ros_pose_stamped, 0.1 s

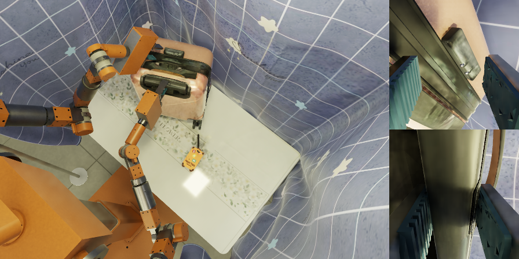R 557 121 388, 96 27 -6, 5 3 100, 25. L 610 206 464, 64 -6 -76, 76 -7 65, 40. Camera 269 -284 1439, 21 19 -96, 67 -75 0
right_pose: {position: {x: 0.5567, y: 0.1214, z: 0.3883}, orientation: {x: 0.435, y: 0.583, z: 0.546, w: 0.416}}
right_gripper: {position: 0.0249}
left_pose: {position: {x: 0.6096, y: 0.2062, z: 0.4645}, orientation: {x: 0.694, y: 0.633, z: 0.230, w: 0.256}}
left_gripper: {position: 0.0401}

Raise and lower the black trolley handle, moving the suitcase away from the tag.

right_pose: {position: {x: 0.5558, y: 0.1362, z: 0.3886}, orientation: {x: 0.434, y: 0.583, z: 0.547, w: 0.415}}
right_gripper: {position: 0.0118}
left_pose: {position: {x: 0.6052, y: 0.2119, z: 0.4710}, orientation: {x: 0.696, y: 0.629, z: 0.232, w: 0.258}}
left_gripper: {position: 0.0400}
